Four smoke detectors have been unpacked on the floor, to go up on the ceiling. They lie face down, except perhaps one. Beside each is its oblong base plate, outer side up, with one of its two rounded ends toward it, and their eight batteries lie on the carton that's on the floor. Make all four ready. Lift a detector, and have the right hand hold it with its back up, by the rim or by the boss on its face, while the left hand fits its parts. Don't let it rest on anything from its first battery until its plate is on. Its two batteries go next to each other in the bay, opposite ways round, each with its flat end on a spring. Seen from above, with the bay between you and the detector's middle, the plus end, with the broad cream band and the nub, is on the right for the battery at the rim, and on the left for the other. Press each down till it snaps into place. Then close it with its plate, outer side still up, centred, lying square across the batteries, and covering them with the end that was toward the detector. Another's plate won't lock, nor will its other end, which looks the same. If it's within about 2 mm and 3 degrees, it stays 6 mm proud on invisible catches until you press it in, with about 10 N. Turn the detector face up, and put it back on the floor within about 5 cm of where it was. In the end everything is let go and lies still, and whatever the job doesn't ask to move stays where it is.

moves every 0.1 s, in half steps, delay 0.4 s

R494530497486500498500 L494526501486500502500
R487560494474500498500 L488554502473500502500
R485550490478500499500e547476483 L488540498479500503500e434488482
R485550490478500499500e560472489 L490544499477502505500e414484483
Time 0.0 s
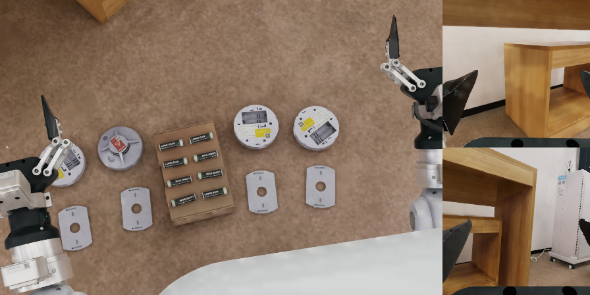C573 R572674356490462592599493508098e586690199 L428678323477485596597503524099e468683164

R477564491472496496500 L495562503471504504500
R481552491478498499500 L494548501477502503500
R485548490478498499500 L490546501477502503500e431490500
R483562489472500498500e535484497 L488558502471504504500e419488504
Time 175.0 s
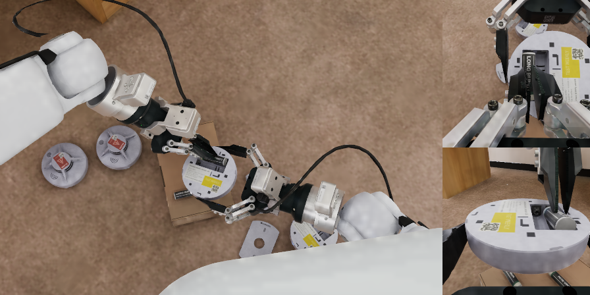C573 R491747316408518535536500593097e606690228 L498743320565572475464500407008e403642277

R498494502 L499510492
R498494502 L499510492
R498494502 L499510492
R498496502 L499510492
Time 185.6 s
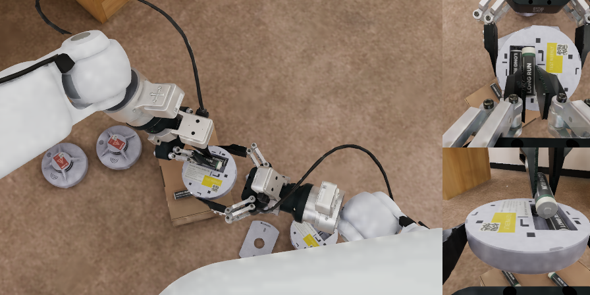C573 R491746316408517535536500593097e606690228 L495739318546587482464499407013e399640273

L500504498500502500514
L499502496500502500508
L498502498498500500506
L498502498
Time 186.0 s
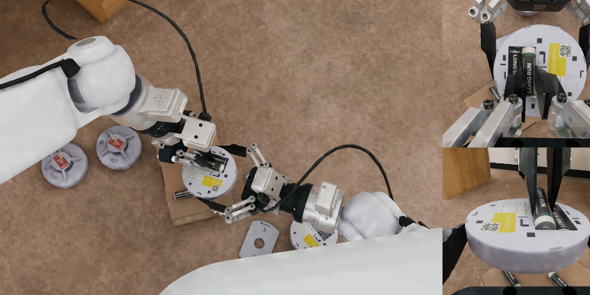C573 R491746316408517535536500593097e606690228 L496742317546587482464499407013e400642273

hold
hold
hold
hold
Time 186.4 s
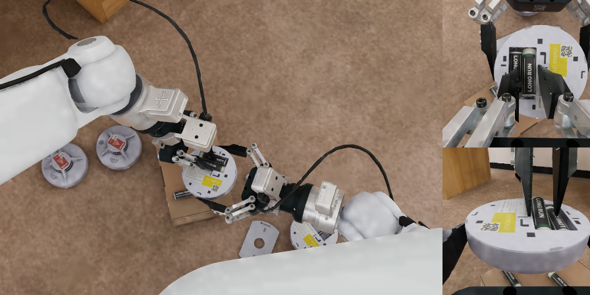C573 R491746316408517535536500593097e606690228 L497742317546587481464499407021e400642273

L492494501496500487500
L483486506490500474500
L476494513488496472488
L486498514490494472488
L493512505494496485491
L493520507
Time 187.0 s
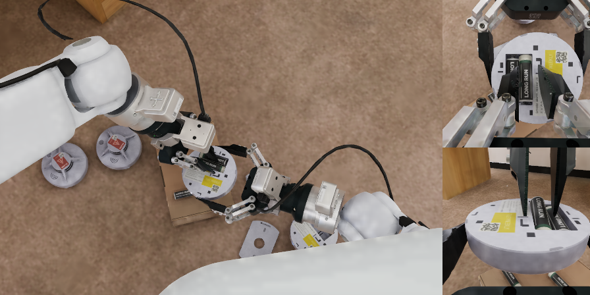C573 R491746316408517535536500593097e606690228 L497741316552582478462499408021e400643272

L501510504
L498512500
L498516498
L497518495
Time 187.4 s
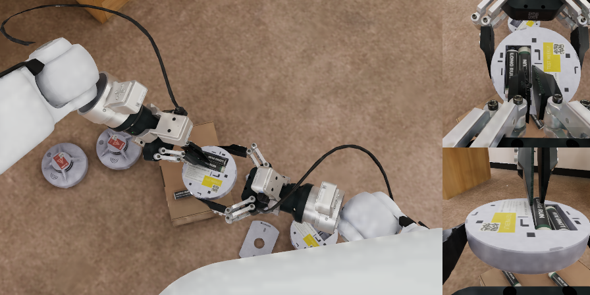C573 R491746316408518535536500593097e606690228 L495741317564572474464499407008e399647270

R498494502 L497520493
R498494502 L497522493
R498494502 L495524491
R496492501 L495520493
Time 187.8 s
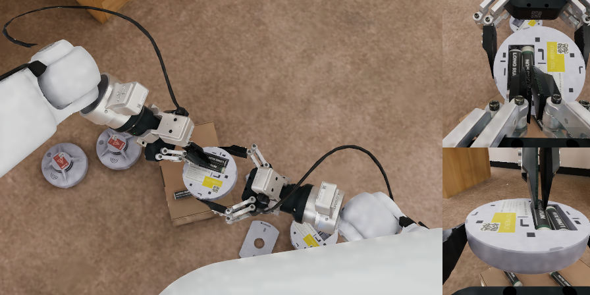C573 R491747316408518535536500593097e606690228 L495743317565572475464500407007e400648270

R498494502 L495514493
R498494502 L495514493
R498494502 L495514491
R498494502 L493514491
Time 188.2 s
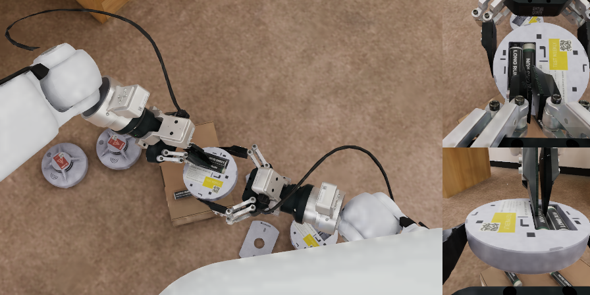C573 R491747316408518535536500593097e606690228 L496744317565572475464501407007e401649270

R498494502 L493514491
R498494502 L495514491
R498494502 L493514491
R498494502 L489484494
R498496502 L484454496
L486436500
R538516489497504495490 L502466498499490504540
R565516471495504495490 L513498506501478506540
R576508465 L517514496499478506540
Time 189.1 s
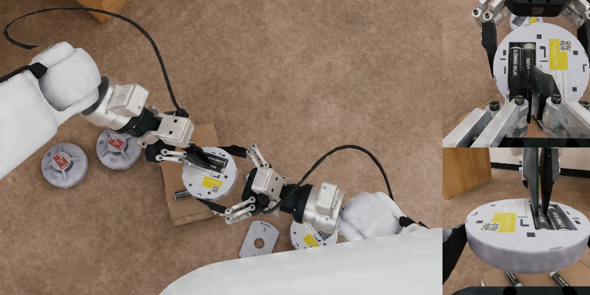C573 R490745316408516535535500594097e607689227 L495742317565572475464500407007e400648269

R574504465 L517516496499478506535
R576504465498502498490 L519518497499476504524e490518472
R574506465 L519518497499474504513e490522470
R572500464497502495490 L516520498499474504500
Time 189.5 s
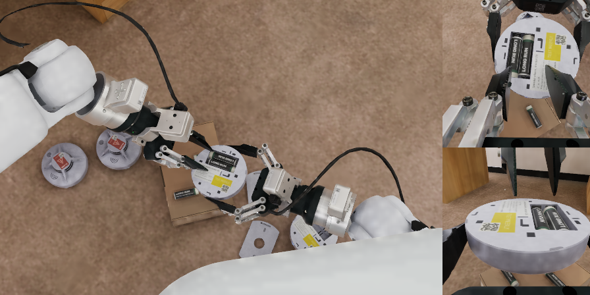C573 R497742315408515537537500593097e611687225 L495738318564574481474498404042e396645266

R574494466497502495490 L518516501500476502500
R572492466 L516518498500476502500
R569488468497502495490e536452465 L516520500499474504500
R567482470497504495490e534448465 L516520498497474504500
